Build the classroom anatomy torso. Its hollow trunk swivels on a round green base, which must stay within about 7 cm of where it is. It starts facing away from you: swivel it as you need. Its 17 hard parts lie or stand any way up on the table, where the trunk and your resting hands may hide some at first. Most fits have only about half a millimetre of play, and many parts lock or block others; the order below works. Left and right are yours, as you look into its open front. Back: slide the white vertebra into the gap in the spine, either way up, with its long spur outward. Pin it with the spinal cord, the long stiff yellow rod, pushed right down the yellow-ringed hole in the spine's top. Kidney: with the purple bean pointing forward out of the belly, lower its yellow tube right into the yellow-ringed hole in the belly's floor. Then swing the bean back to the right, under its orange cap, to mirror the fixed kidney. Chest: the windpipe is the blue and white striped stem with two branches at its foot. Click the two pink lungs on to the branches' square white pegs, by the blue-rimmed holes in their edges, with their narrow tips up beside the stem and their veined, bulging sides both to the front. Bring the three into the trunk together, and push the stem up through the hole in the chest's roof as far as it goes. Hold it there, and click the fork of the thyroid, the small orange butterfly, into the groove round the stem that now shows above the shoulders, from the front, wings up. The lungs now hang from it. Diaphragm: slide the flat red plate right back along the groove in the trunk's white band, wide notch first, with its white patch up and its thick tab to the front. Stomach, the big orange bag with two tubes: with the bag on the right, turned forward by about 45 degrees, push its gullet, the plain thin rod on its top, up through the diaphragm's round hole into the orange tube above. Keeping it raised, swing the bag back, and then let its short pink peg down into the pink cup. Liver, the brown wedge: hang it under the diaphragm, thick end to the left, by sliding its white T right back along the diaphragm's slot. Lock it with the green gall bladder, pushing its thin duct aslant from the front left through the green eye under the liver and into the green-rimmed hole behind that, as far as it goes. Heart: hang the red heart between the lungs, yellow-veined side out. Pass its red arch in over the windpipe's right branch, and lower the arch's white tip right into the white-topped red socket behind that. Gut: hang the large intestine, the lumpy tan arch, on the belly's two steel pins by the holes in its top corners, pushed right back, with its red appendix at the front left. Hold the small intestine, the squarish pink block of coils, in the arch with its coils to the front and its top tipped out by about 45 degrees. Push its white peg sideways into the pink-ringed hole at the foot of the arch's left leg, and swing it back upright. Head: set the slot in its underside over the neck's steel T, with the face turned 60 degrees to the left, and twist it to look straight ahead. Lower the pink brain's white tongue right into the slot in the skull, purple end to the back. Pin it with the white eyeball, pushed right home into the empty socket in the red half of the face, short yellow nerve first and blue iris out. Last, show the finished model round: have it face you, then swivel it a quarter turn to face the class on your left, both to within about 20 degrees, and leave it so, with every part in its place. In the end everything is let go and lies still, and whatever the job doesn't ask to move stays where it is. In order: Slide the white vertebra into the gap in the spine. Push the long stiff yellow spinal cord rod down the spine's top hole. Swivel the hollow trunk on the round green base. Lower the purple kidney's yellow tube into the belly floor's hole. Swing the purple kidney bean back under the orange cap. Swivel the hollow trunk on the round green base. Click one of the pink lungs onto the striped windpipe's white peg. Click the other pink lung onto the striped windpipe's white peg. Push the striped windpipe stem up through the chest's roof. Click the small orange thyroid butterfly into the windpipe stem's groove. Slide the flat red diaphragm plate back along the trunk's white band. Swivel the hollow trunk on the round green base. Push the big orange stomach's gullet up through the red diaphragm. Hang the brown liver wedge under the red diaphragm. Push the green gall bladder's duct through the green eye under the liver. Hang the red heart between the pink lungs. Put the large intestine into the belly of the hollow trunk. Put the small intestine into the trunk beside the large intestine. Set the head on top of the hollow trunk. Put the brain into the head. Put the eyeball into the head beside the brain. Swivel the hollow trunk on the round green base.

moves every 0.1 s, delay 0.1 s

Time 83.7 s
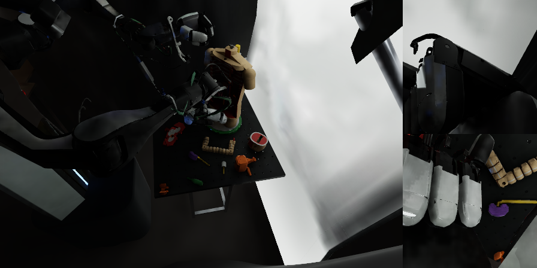C549 R510636383553577464565436458051 L505580434554454430576491564020

R509486461495504500500 L495478477500511495522
R506489459494504501500 L493479476500512495514
R504491460495504501500 L493482476502512496510
R502492461495504501500 L491484476503512496507
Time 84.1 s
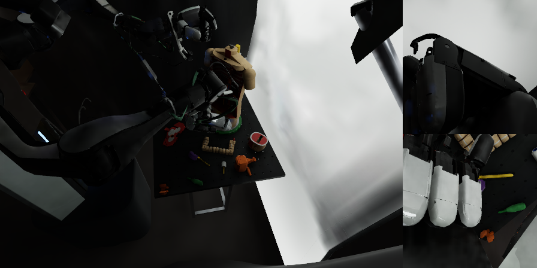C549 R512631369550575456564434460051 L503572424539451422585486551043

R499493461495504501500 L490485476503513496505
R498494461495503501500 L490487477504512497505
R497496461495503501500 L489490477505511498505
R496497460495504502500 L488491477506511498500
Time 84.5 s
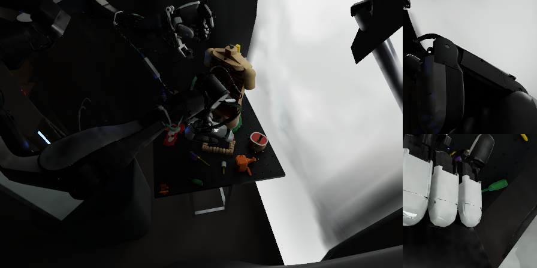C549 R512629355547572449563432463051 L498567414522454414592480535045

R495498461495504502500 L488492477506511498500
R493499461495504502500 L488495478507511498500
R491500460495504502500 L487499478508511499500
R491501461496504502500 L487500479508510499500
